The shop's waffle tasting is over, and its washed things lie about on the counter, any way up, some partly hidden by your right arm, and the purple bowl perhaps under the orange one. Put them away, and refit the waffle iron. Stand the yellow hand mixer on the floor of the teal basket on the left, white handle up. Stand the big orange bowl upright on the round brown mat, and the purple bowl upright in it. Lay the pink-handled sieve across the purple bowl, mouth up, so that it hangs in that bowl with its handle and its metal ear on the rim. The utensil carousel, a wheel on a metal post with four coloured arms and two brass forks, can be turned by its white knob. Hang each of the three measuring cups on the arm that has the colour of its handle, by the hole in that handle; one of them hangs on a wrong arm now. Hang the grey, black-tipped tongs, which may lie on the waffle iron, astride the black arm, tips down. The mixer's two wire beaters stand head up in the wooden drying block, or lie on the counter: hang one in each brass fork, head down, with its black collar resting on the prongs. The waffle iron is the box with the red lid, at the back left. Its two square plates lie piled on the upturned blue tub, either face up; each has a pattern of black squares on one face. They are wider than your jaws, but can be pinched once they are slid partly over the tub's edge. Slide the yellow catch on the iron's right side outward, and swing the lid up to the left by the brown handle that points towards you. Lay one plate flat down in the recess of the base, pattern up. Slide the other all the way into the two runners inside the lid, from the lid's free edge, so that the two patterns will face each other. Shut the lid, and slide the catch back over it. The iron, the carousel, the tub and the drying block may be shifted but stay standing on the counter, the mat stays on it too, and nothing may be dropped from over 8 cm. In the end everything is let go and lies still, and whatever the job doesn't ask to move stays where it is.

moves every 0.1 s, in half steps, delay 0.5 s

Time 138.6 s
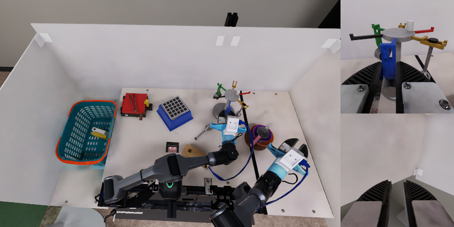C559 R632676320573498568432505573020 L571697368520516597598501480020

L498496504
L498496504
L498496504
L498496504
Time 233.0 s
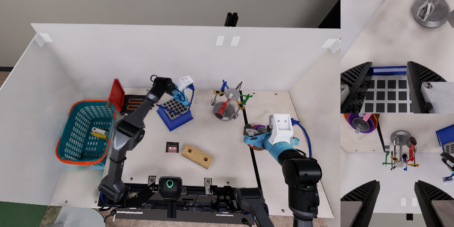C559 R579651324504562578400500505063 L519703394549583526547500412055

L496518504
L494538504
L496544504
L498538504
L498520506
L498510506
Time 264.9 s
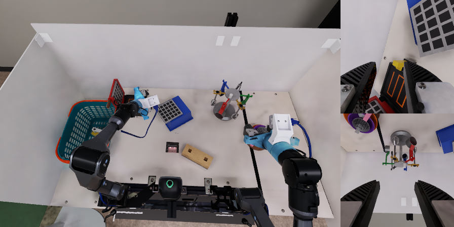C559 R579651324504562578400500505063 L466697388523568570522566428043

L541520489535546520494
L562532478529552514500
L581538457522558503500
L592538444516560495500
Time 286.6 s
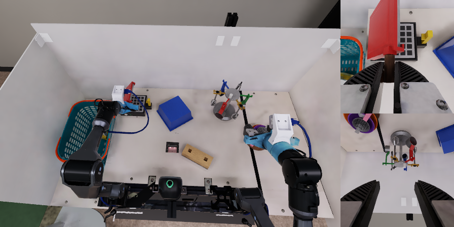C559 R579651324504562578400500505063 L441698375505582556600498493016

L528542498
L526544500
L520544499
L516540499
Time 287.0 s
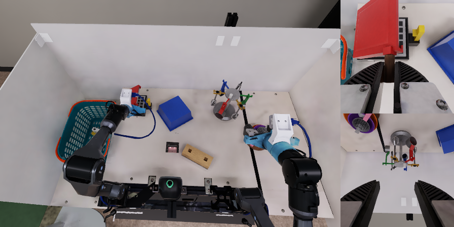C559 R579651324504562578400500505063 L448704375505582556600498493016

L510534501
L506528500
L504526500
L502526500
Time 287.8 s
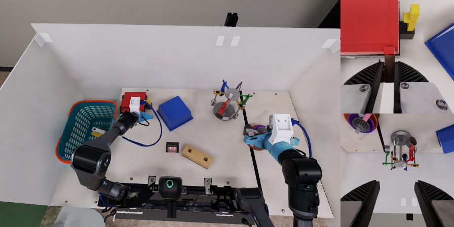C559 R579651324504562578400500505063 L455718375505582557600499493016

L498504500
L498504498
L498504500
L498504498
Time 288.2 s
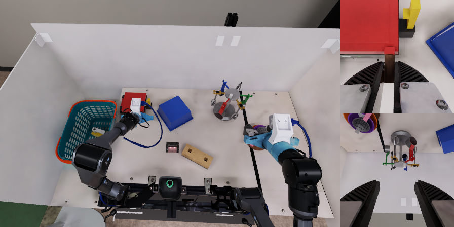C559 R579651324504562578400500505063 L455720375505582557600499493016

hold
hold
hold
hold
hold
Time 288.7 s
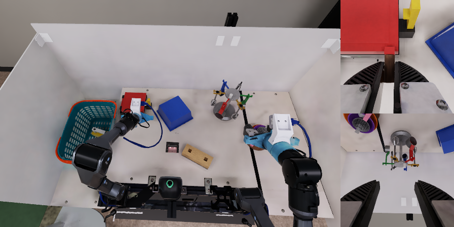C559 R579651324504562578400500505063 L455720375505582557600499493016

L498502498498500500526
L498504498498500500526
L498500500498502500515
L498494504
L500492504
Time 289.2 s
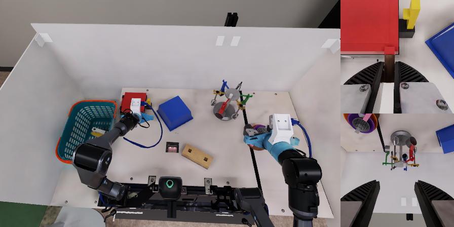C559 R579651324504562578400500505063 L455720375505582558600499493016

L500492506
L500492506
L497470488
L496452470
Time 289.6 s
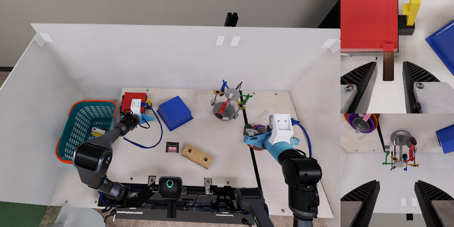C559 R579651324504562578400500505063 L456722374505583556600499492041

L504438492500498502500
L513440521
L526450560498498502493
L535464580496500502493
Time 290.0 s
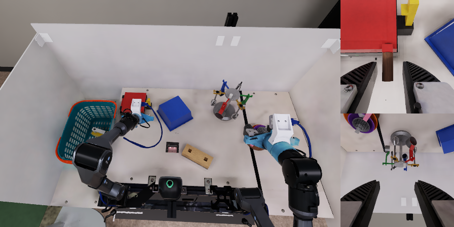C559 R579651324504562578400500505063 L456721374506583556600499492041

L539482587492502501489
L541492585490502501492
L541498575490502501495
L540500567492502501500
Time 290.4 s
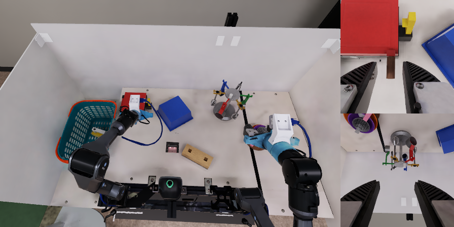C559 R579651324504562578400500505063 L456711376504582557600499494039

L528502538494504502500
L515504513
L508504497
L506504494
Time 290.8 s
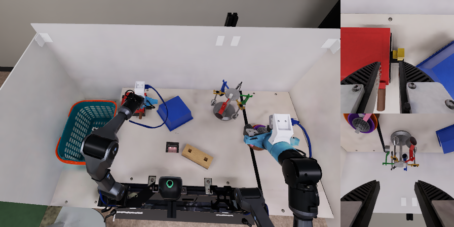C559 R579651324504562578400500505063 L462707392504583555600499495027

L506502496
L506502496
L504502496
L504502498
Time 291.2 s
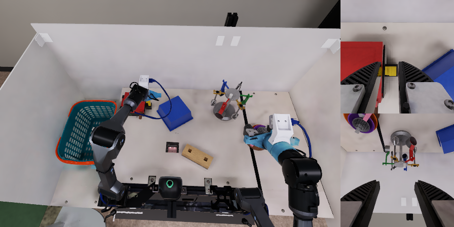C559 R579651324504562578400500505063 L465707399504585553600499494027

hold
hold
hold
hold
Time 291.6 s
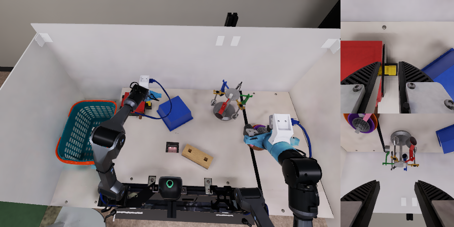C559 R579651324504562578400500505063 L465707399504585553600499493027

hold
L500516500
L502532500
L496540502
L490542501500498498500
L480526503
L474512504
L468504506
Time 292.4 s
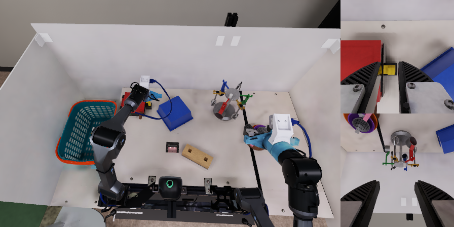C559 R579651324504562578400500505063 L466708398505585552600499493027

L468500504
L470498502
L466496502
L472496502
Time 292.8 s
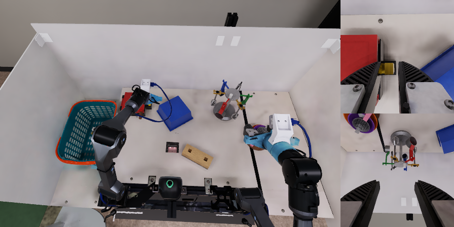C559 R579651324504562578400500505063 L466714398505586551600499492027

L478494501
L486494501
L488494501
L488494501
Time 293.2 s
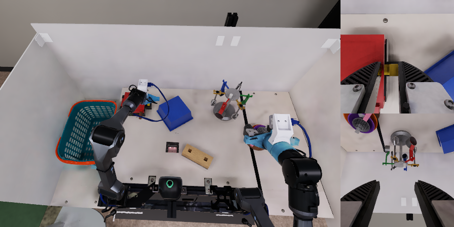C559 R579651324504562578400500505063 L462715398505586551600498492027

L488494501
L490494499
L492494501
L492496501
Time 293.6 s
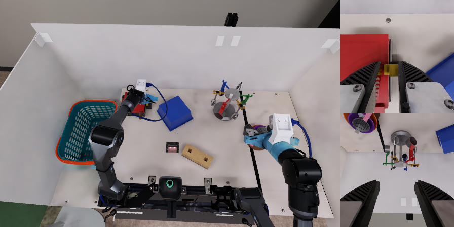C559 R579651324504562578400500505063 L460715398505586551600498492027

L494496502
L494496502
L494496502
L494496502
L494496502
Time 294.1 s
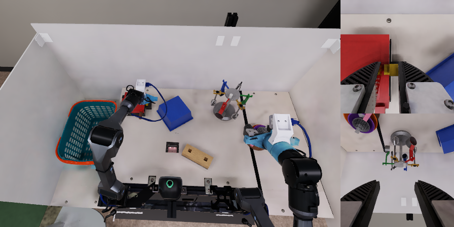C559 R579651324504562578400500505063 L460715398506585552600497493027

L496498502
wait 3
L510490501
L522482499500502502500
L520458493500502502504
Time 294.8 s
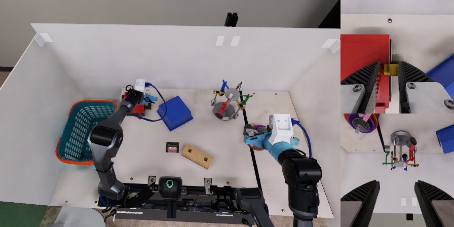C559 R579651324504562578400500505063 L460715398506585552600498493027

L519436489
L510432465502502500525
L504438444500504500523
L500454434498504500529
L500468434494504500518
L507490454494504500509
L516504473494504500500
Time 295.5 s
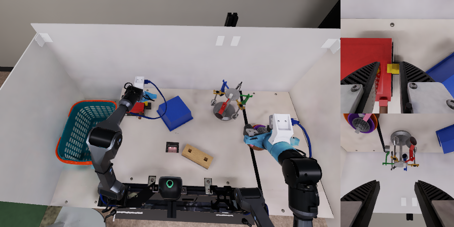C559 R579651324504562578400500505063 L459707398504585552600499494035

L521516487494504498500
L521518489494504498500
L523518491494504498500
L523516491494504498500
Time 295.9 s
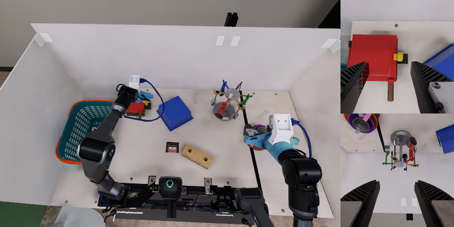C559 R579651324504562578400500505063 L456696389504584554600499495069

L516514493
L514512495
L512510497
L506508498
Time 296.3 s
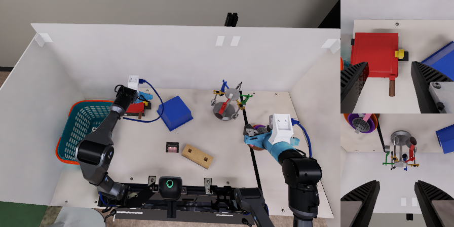C559 R579651324504562578400500505063 L455695388503584554600499495069

L502506500
L500504502
hold
hold
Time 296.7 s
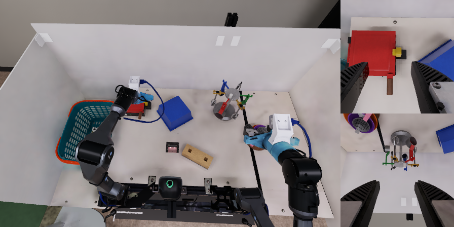C559 R579651324504562578400500505063 L457696387505585553600498494069

hold
hold
hold
hold
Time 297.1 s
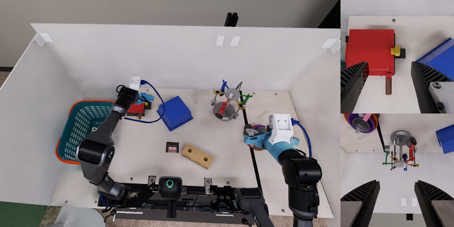C559 R579651324504562578400500505063 L458697387505585552600498493069

hold
hold
hold
hold
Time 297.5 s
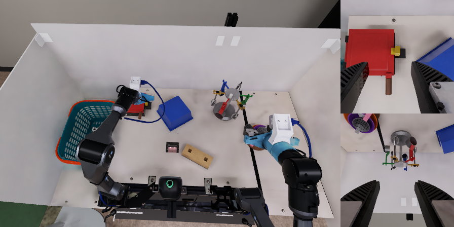C559 R579651324504562578400500505063 L458697387505585552600498493069

hold
hold
hold
hold
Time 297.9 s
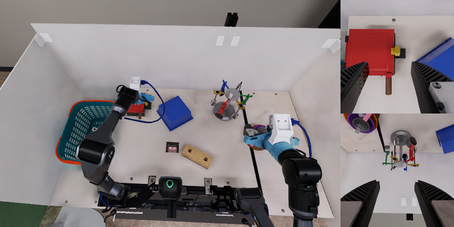C559 R579651324504562578400500505063 L458697387505585552600498493069

done
